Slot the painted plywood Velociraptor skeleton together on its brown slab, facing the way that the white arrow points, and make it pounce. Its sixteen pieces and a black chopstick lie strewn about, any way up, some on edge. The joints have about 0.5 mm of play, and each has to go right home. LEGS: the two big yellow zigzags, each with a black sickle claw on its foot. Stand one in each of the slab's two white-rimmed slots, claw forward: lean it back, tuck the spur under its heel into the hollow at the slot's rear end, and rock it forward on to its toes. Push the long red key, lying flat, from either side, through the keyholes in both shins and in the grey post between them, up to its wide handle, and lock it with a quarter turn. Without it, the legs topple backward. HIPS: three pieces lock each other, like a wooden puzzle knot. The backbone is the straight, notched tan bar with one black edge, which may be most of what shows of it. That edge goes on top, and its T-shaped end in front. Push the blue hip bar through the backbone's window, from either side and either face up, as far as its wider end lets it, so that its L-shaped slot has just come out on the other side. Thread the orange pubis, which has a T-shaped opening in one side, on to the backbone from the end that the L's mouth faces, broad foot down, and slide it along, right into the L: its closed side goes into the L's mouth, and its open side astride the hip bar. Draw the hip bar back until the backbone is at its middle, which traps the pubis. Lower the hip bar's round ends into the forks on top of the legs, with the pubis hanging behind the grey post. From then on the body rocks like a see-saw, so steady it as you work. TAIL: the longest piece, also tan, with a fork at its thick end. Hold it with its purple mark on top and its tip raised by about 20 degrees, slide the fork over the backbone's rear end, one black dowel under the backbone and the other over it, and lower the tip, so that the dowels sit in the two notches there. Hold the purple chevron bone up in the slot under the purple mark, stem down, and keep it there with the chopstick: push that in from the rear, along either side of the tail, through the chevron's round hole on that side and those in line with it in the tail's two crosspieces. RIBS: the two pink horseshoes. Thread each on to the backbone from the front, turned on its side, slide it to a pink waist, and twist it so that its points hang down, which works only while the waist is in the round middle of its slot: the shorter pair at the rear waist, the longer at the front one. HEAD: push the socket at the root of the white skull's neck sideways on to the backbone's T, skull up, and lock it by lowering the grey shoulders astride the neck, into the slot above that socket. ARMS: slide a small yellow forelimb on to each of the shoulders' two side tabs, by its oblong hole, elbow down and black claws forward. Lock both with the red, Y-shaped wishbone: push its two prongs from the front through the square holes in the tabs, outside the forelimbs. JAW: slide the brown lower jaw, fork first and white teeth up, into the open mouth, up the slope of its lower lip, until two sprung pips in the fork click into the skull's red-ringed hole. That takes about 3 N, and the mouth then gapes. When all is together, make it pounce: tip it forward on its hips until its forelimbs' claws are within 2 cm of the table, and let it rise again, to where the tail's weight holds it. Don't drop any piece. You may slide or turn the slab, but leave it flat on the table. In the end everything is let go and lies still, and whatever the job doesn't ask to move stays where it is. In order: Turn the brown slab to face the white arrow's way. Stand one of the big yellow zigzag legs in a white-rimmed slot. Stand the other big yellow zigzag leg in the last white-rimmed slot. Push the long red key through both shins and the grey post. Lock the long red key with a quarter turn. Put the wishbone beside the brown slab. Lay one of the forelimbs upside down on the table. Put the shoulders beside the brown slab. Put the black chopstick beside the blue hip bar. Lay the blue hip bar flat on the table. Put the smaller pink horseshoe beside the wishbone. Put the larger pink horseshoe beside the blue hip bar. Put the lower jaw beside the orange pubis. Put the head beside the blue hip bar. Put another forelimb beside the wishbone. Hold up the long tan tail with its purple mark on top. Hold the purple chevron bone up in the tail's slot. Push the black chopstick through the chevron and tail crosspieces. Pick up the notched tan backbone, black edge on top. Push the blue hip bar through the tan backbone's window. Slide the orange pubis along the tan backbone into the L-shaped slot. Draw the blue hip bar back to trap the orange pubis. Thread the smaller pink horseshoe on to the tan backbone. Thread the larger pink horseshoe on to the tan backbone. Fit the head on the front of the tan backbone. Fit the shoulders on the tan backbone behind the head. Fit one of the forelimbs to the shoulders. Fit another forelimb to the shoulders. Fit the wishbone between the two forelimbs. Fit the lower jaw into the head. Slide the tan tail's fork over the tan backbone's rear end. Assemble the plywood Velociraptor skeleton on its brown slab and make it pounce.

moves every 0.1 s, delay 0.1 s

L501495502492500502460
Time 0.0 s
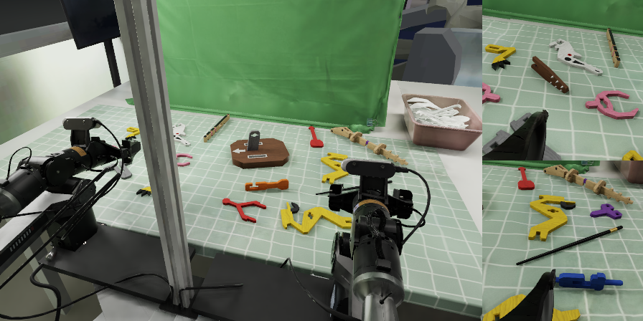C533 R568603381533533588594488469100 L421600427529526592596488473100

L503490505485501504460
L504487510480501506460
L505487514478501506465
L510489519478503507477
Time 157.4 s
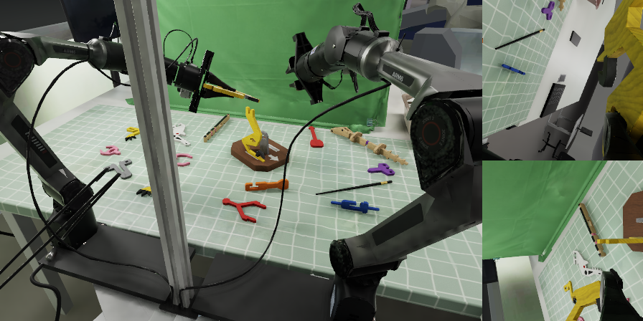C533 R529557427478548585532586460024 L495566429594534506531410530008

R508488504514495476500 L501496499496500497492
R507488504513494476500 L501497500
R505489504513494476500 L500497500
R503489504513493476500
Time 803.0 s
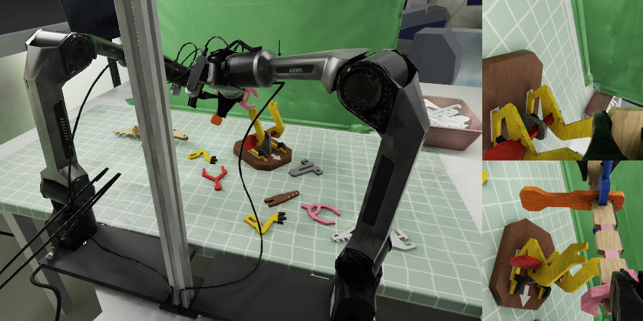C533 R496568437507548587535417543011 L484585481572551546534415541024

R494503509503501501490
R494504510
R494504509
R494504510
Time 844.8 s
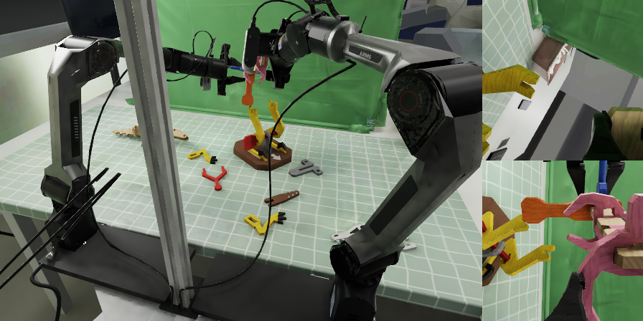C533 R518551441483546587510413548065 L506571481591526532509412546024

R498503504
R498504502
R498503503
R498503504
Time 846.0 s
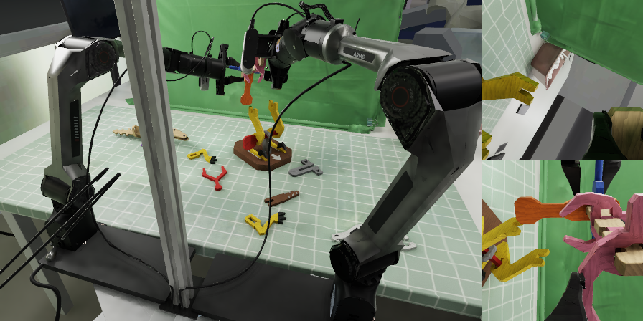C533 R517552444483543589511411545065 L504572483590526534508412546024

R500500500 L506498493
R500500500500500500490 L506498492499503500490
L507498491499503500490
L506497492500503499490
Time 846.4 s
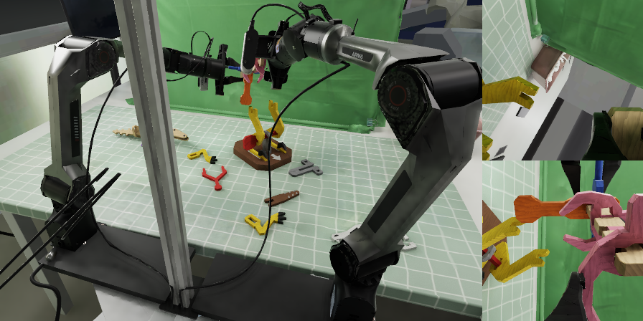C533 R517552445483543589510411545065 L504572483590527535508412547024

L506497493501503499490
R499502501 L505497494501503499490
R499502501 L505497494501503500490
R499502499499500500490 L505497494501503500490
R499502496498499500490 L505496494
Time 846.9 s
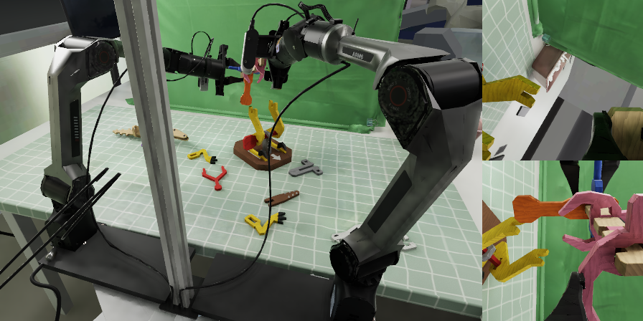C533 R517552445483543589511411545065 L504572483590527535508412547024

R499503493497499500490 L505497494
R498503492496499500490 L504497495
R498505493496500500490 L502497497
R498505495 L500498500
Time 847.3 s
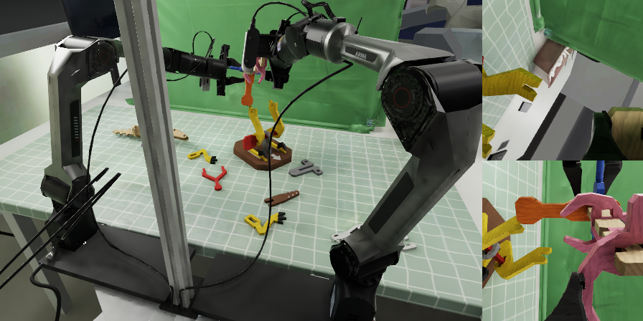C533 R518552443483544588510412546065 L505572481591527532510412547024

R497505497 L499498502
R498504499 L499498503
R498504499 L498499503
R498504499 L498500502
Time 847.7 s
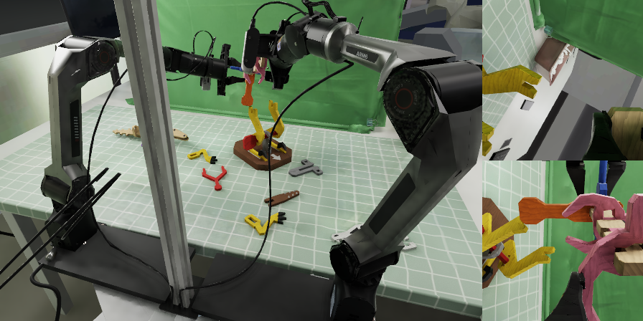C533 R518552442483545588511413547065 L506571481591527531511412545024

R498505499 L499500502
R499504500 L499500502
R499504500 L499500502
R500504500 L499500502
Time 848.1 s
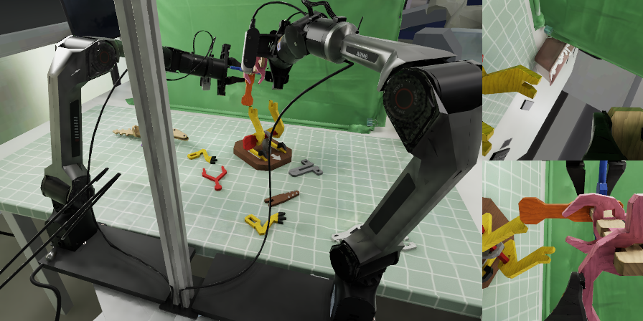C533 R518552442483545587511413547065 L506571481591527531511412545024

R500504500 L499500502
R500503500 L499500502
R500503500 L499500502
R500503500 L499500502
R500503500 L499500502
R500503500 L499500502
R500503500
R500502500
R500502500
L498500502
L496501504
L496501505
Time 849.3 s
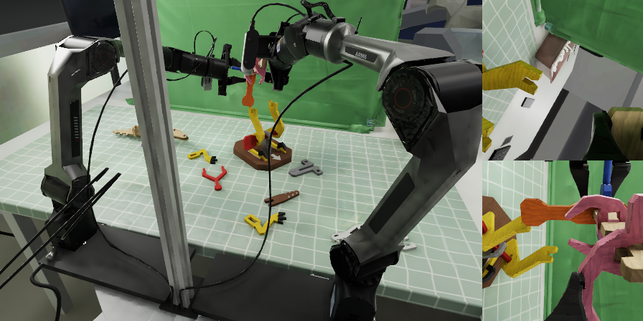C533 R518553442483546587510413548065 L507571480591527530511412545024

L496501504
L497500504
L498501503
L498501503
L498501503
R500500502501500501490 L498501503
R500501504502500501490 L498500502
R500501505503500502490 L498501502
R499501507504500502490 L499501502
R499502508503500502490
R498502510
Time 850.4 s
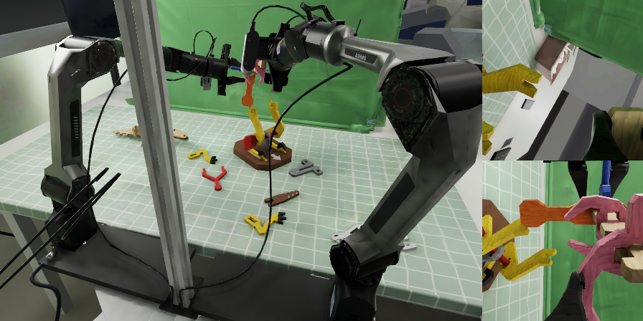C533 R517553443482544588511412547065 L506571481591527531511411545023

R498502508
R498502508 L502500497
R498503509 L502499497
R498502508 L501499498
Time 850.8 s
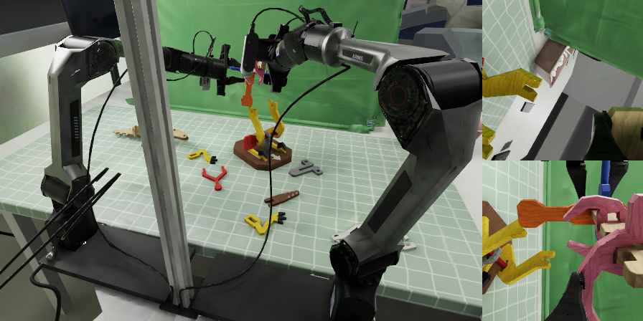C533 R517554445482544588512412546065 L505572481591527532511411545023

R498502509 L501498498
R498502510 L501498498
R498502508 L501498498
R499501506 L501498498
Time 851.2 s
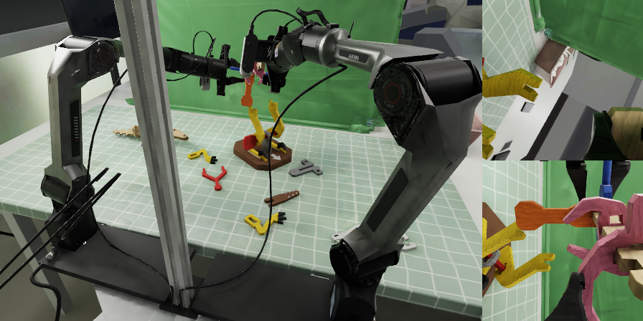C533 R517555447482543588512412546065 L505572481591527532511411545023

R499500504 L501499498
R499500504 L501499499
R499500503 L501499499
R500500503
R500500503
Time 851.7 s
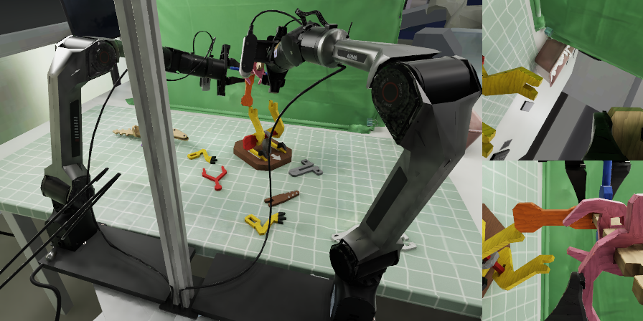C533 R516555447482543588512412546065 L506572481591527532511412546023

hold
hold
hold
hold
